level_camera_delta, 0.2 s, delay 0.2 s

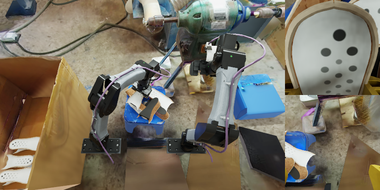R 285 618 459, 0 88 48, 100 2 -2, 93. L -9 844 470, -9 99 6, 83 11 -54, 48. Camera 1137, 0 88 47, 100 0 0

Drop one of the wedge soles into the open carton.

L495500497498500502457
